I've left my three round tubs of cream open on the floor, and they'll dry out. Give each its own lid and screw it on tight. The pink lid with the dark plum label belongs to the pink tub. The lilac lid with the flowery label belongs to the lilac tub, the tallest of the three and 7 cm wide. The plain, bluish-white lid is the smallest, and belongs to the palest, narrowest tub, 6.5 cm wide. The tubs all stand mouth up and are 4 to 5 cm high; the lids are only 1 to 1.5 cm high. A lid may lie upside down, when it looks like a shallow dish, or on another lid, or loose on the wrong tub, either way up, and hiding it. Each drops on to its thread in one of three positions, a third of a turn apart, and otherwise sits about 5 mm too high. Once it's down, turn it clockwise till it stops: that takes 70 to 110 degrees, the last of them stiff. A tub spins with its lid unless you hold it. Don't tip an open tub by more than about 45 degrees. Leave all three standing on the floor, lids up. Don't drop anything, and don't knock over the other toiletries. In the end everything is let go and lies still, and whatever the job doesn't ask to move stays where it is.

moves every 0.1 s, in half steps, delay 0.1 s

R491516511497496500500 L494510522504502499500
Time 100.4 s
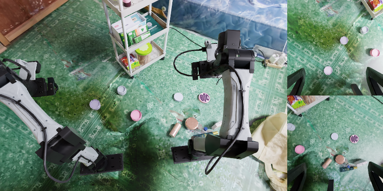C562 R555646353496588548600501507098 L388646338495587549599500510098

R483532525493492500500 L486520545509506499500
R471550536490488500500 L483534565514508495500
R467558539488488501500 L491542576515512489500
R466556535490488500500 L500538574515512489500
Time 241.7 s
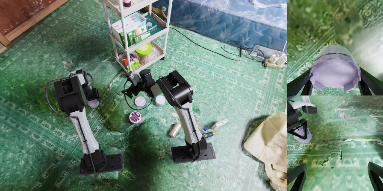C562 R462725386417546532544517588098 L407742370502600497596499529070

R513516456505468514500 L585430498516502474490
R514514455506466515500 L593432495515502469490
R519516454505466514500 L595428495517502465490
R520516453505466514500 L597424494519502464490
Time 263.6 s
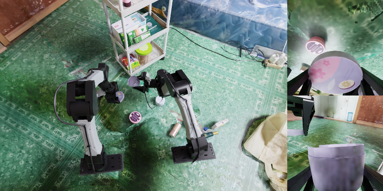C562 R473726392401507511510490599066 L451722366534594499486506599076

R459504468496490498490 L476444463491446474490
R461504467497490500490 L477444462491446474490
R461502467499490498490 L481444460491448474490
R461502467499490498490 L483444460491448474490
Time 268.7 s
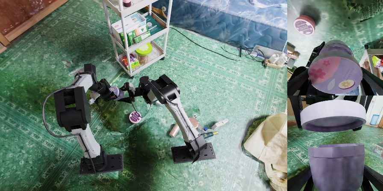C562 R449726371401508488487491599066 L446713369546587519451508587076

L509526506497502500490
L509522509
L509522506500502500490
L507520503
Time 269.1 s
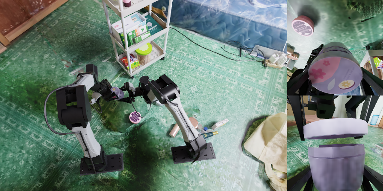C562 R449726371401508488487491599066 L447716370546587519452507587076

L507522500
L509526496494502499490
L509526496493502500490
L508524494493502500490
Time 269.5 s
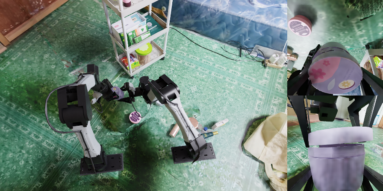C562 R449727371401508488487491599066 L448717371547586519453506588076

L508524497
R500494497 L506520498
R500494497 L506518498
R500494497 L506514498
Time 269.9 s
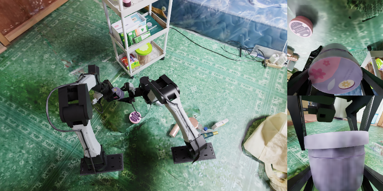C562 R449727372401508489488492599066 L448719371547587518453507588076

R500492497 L506514498
R500492497 L506512498
R500492497 L504512499
R499492496 L504512499
R499492496 L504510499
R499492498 L504510499
R499492498 L504510499
R499492498 L504510499
R499492498 L504510499
R499492498 L503508498
R499492498 L502506499
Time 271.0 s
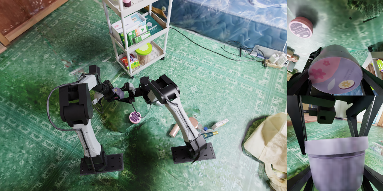C562 R450727371401508489488492599066 L449720371547587517454508588076

R499492498
R499492498
R499494498
R500494500
R500494500
R498494501
R498494501
R498494501
R498494501
R498494501
R498494501
R498494501 L500498500512522503490
R498494501 L498498501524544510490
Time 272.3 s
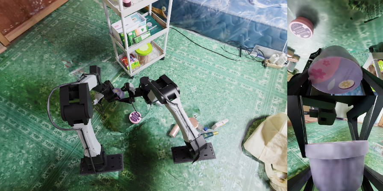C562 R450727371401508488487492599066 L449721371547587516455508589076

R498494501 L498498501535564514490
R498494501 L498500501541576515490
R498494501 L498498501543580516490
R500496500 L499500498546584516490
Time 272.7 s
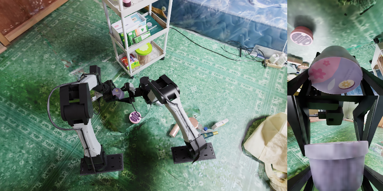C562 R450727371401508488488491599066 L449720371547587516479493598076

R500496500 L499498498547586518490
R500496500 L499498498547588518490
R498496501 L499498498548588519490
R498494501 L497498500550588518490
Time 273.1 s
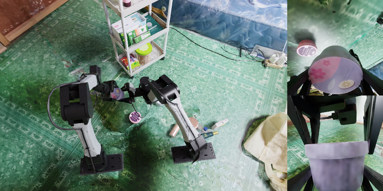C562 R450727371401508488488490599066 L449721371547587516517474595076

R498494501 L497498500550588518490
R498494501 L497498500550590518490
R500494500 L499498498550592518490
R500494500 L499498498551594520490
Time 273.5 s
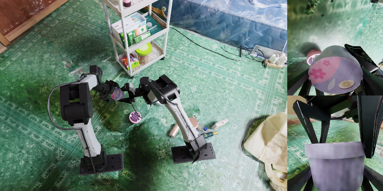C562 R449727371401508489488489599066 L449721371546587516551459575076

R500494500 L499498498553596518490
R502494499494496499490 L500498497554598520490
R503496493492494499490 L500500500500500500490
R504496485487488499490 L500500500500500500490
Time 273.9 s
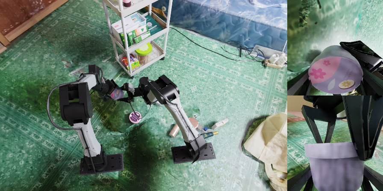C562 R448727373401508493492485599066 L448720372546587518567452557076

R505496484487488499490
R502494489491492501490 L500498503
R503494490493492500490 L498496504504504502490
R503494490493492500490 L500496503512518503490
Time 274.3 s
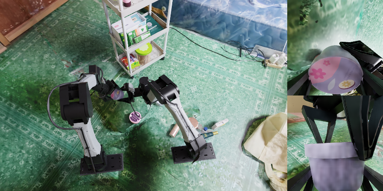C562 R449728372401509491490488599066 L448721371547587517566453559076

R503494490493492500490 L498496504520532508490
R503494490494492502490 L498496504527544510490
R503494490494492502490 L498496504534558513490
R502494489491492501490 L500500500500500500490
R504496485488488501490 L500500500500500500490
R503498483487488499490
